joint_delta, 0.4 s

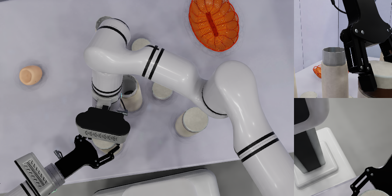R joints 98 108 -118 -37 -81 -97 80, 235 85 218, -40 19 -90, 39 92 2, 60. L joints 23 -112 88 92 78 79 -79, 234 87 168, 41 -87 -26, -90 -43 2, 61. Camera 150 3 1214, 15 -3 -99, -20 -98 0

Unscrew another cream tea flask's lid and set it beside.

R563490516565512451452494 L500500500500499502500460
